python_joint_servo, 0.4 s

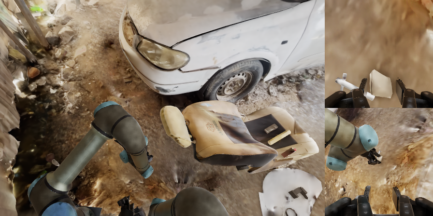R joints 170 -64 137 -182 -129 -51, 115 115 205, 65 12 -75, -60 -53 -61, 40. L joints 50 -25 113 -169 -91 -96, 433 134 -123, -13 8 -99, -82 55 15, 51. Camera -51 -57 1171, 63 4 -78, 7 -100 0
right.servo_j([2.962, -1.124, 2.391, -3.168, -2.248, -0.888])
right.gripper.move(0.040)
left.servo_j([0.870, -0.444, 1.972, -2.956, -1.590, -1.675])
left.gripper.move(0.051)

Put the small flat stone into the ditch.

left.servo_j([0.870, -0.433, 1.967, -2.964, -1.591, -1.674])
